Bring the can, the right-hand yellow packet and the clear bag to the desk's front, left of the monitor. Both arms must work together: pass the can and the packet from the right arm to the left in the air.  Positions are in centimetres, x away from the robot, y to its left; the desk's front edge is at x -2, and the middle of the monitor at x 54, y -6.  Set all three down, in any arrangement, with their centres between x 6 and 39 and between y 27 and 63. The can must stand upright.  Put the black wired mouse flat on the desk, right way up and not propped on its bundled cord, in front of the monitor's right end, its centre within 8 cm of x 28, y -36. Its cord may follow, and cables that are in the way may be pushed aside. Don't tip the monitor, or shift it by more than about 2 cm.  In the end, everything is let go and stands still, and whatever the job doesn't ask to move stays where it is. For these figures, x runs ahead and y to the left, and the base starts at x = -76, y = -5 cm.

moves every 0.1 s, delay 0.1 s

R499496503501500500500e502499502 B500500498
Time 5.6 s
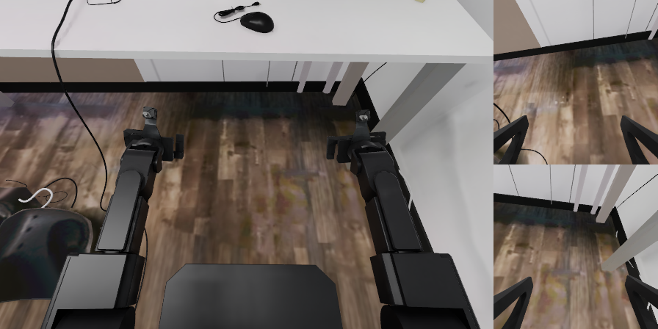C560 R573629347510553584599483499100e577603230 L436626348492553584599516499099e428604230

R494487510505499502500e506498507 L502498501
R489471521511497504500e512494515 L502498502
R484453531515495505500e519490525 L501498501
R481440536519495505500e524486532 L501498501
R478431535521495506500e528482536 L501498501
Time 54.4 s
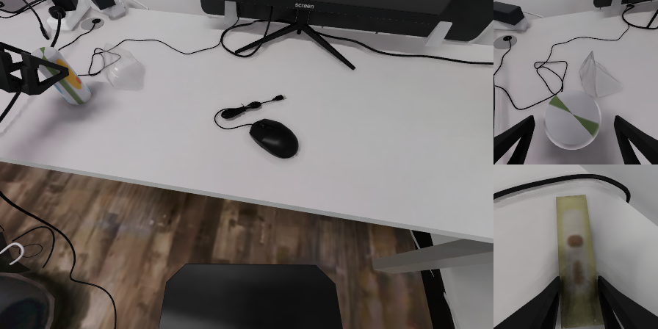C561 R675597340553576539559501419040e640529255 L402575351539555574589499454085e367522245

R472459497501487499490 L498452495
R469463498502483499490 L510450497504504500500
R465473500502480499490 L523458497503508501500
R476486498501487499490 L521474498502506500500
R477487499502488499490 L527483501502507500500
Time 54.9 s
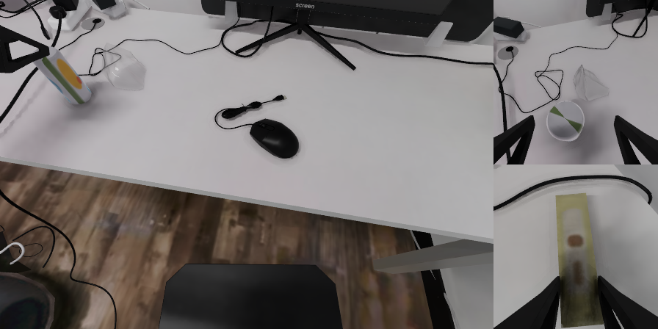C561 R661587339542577548576500435040e643522247 L405561349541556572587500450085e366519242

R474485499502484499490 L536491501501510500500
R480486497501487499490 L533490502502509500500
R480486497501488499490 L538492503502510500500
R475485499502485498490 L539492503501511501500
R479486498502488499490 L535492503502509500500
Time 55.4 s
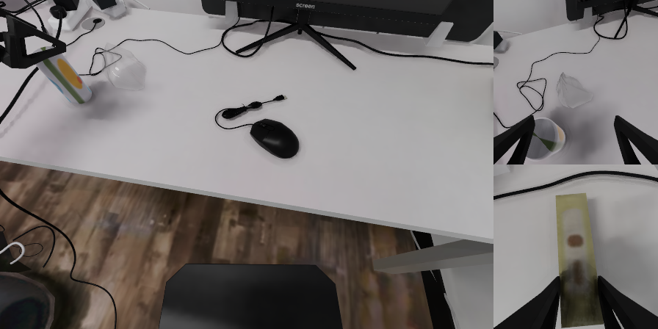C561 R649585340529577557589501454040e644520243 L416559348548557566581500441085e367520245

R478486498502488499490 L537491503502509500500
R475486498502485499490 L539493502501511501500
R480486498501488499490 L535492503502509500500
R480486498501488498490 L536493503502509500500
R476485498502485498490 L537495501501511501500
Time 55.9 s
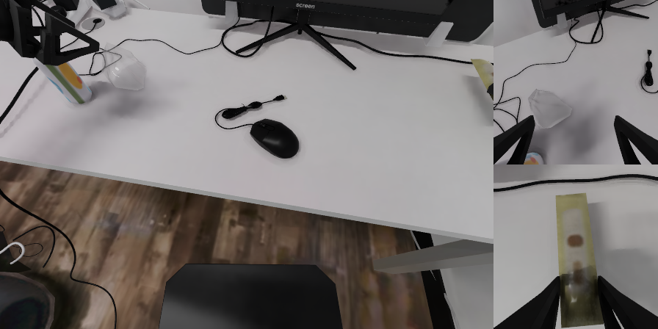C561 R637582340515577562597501475040e645518240 L431559349557558559572500431085e369524253

R480487497502488499490 L534493502501509500500
R480487498502488499490 L534494503501509500500
R477486499502485499490 L536495501501510501500
R481486499502488499490 L533495502502509501500
R480487499502488499490 L534497501501509501496
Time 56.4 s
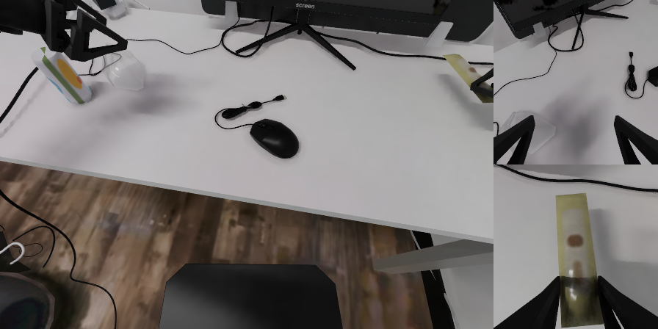C561 R624580340499577564600501500040e645517239 L445557350564558550562501421085e373527261

R476486500502485499490 L535498501500510502500
R481487501502489499490 L533496502500509501500
R480486502502489499490 L532497503501508500500
R472486502502484499490 L532498503500509501500
R476486504503488499490 L528499503500508501500
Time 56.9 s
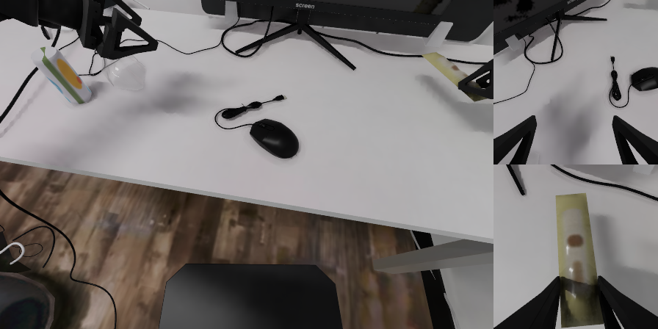C561 R613577339485577562598501522040e645517239 L460557349570559540549501413082e378529270

R477487505503488499490 L530497505500507501500
R473486504502484499490 L530498505500508501500
R479486506503488500490 L528497505501507500500
R481485509503489500490 L531498504500508501500
R480486507502487499490 L531500504500508502500
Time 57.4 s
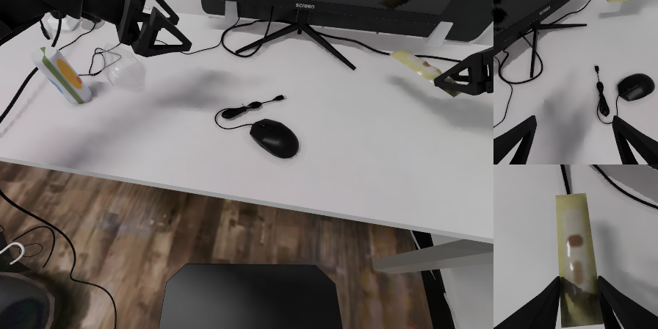C561 R599575340469577556589503546040e644518244 L475557348575560530537501407082e385531280

R485485509503490499490 L528497506500506501500
R480485509504489499490 L530497504500508501500
R479486508503486499490 L530498505500509502500
R484486509503490499490 L527498507500506501500
R481486511503490500490 L530497505500507501500
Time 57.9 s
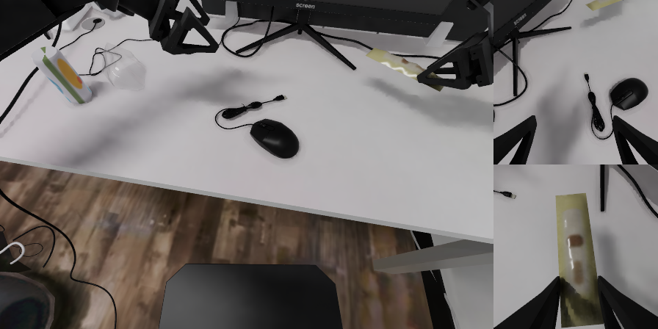C561 R588572341457577547576502565040e642519250 L489558349577561519524501403082e394532290

R479486507502486499490 L530499505500508502500
R485486510503490499490 L527497506500506501500
R480485511503489500490 L531497504500507500495
R479487507502486499490 L531499504499509501495
R484487510503491500490 L527499506499506501500
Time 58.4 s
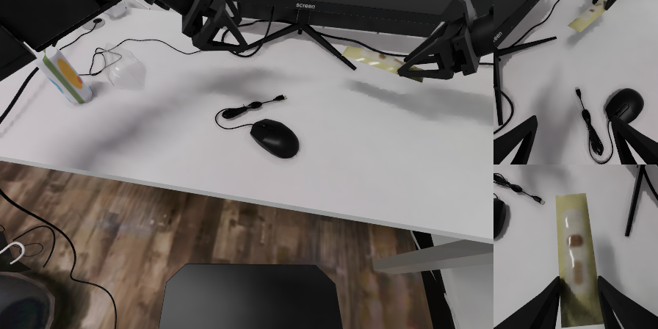C561 R576570342447577536558502581040e639520259 L502558349578562508510501401078e405531298

R480487510503490500490 L531496505500507501500
R481488507502487499490 L528498505500507502500
R484487510502490499490 L526498508500505502500
R483488509502491500490 L525497503500506501500
R488491506501492500490 L518498505500504501500
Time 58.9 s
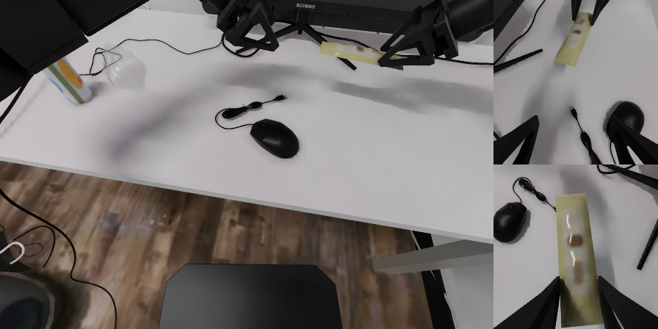C561 R565566345440576525539501592040e633521269 L516558349577563498497500400076e418530306

R490492507501494500490 L517498506500503501500
R491491507502495500490 L516497504500504501500
R494492505502496499490 L512497504500503501500
R496493505501497499490 L509497505
R496493504501496499490 L508498503501501501500
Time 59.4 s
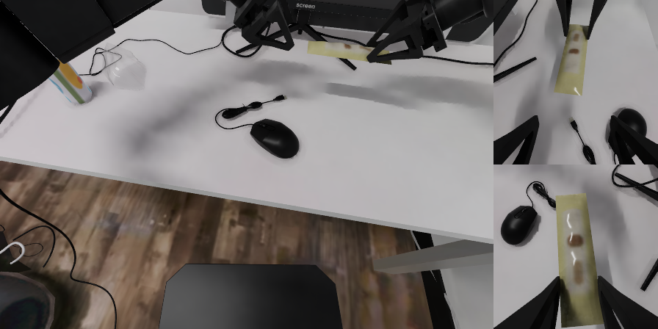C561 R559565346437576517528501596040e629521275 L522558350577564493491499400076e426529309

R495493505502496500490 L509498502501502501500
R495492505502497500490 L511497502501503501500
R496493505501498499490 L510497503
R499492504 L506497503
R501493504 L503497502
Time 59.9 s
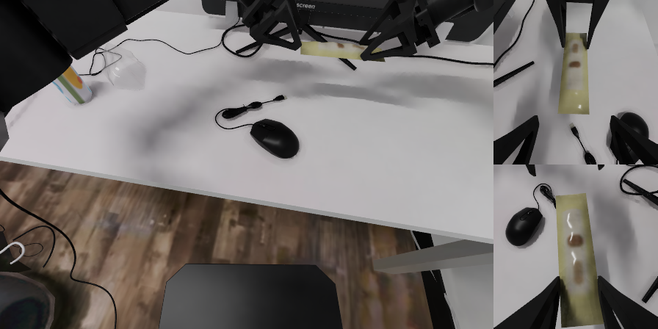C561 R556564346436576513521501598040e627520279 L526558350577564490488499401076e429529311

R504495503 L502497502
R504495503 L502498502
R503495502 L502497502
R503495502 L502497502
R503495502
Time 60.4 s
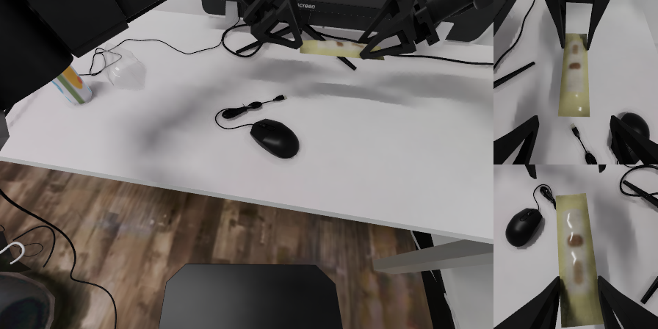C561 R556564347436576513521501598040e626520279 L526557350576564491488499401076e430528311

R502497501
hold
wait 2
L509506499500501500500
L517512499
L515511497
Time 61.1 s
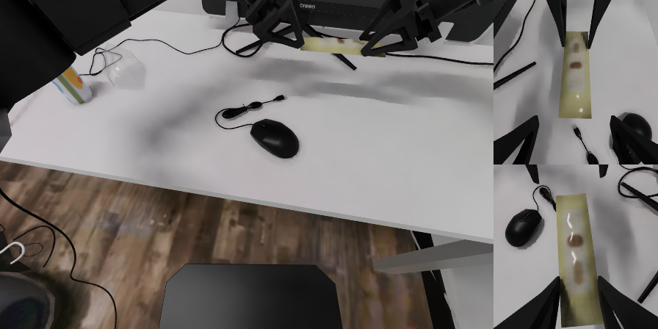C561 R556563347436576514521500598040e626519279 L528558351575565491488500401076e431528311

L513510497
L510513498
L513515497
L512513496
L507510498498501499500
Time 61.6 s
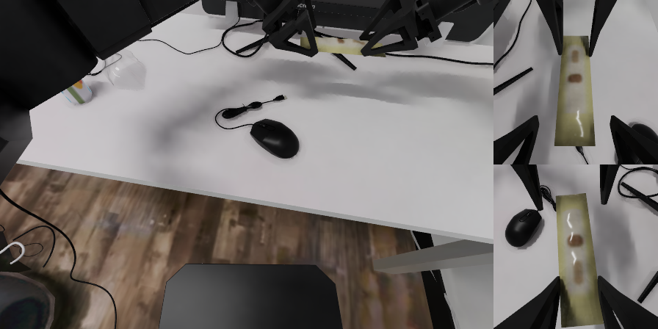C561 R556563347436576514521500598040e626519279 L534561350575565491487501401076e437529312

L505508499498500499494
L505509500499500500494
L506510497
L507510497
L506509497
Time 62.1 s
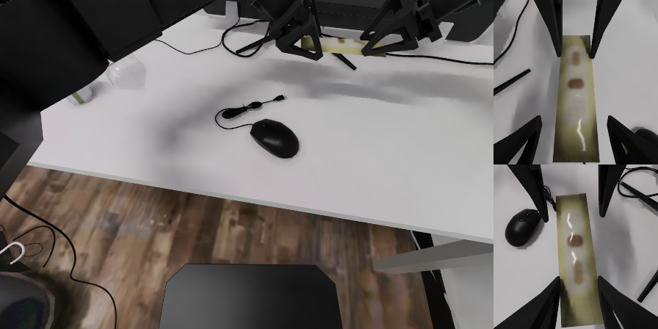C561 R556563347436576514521500598040e626519279 L537564350575566490486501401070e440530313

L504508498
L502506498
L500505499
L500505499
L500505499499499499492
L500505498499499499492
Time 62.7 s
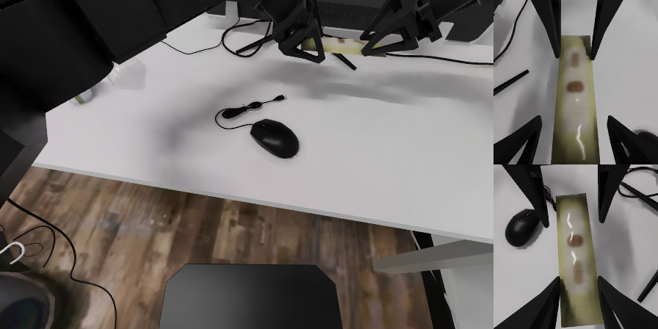C561 R556563347436576514521500598040e626519279 L538565350575565490486500401069e441531313

L500503497499500499485
L499501499500500499485
L499499500500500499485
L499499500500500500485
L500499500500500500485
